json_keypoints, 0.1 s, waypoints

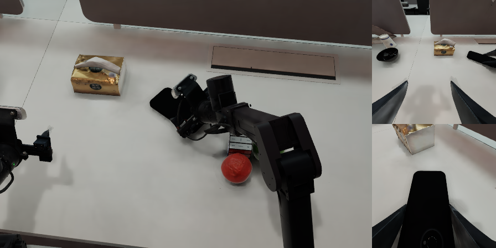R 465 -8 20, 41 64 -65, 83 -56 -3, 83. L 267 322 166, 88 1 -48, 0 -100 0, 88. Camera -180 -91 960, 54 6 -84, 12 -99 0
{"right": {"points": [415.7, -85.4, 97.4, 421.8, 20.4, 21.0, 507.5, -36.9, 18.2]}, "left": {"points": [161.5, 321.4, 223.3, 267.4, 268.2, 166.1, 266.9, 376.0, 166.5]}}

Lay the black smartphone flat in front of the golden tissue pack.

{"right": {"points": [379.0, 3.8, 118.5, 366.7, 102.4, 44.4, 427.7, 90.0, 44.0]}, "left": {"points": [162.0, 321.2, 224.3, 267.4, 268.2, 166.0, 266.8, 376.0, 166.7]}}
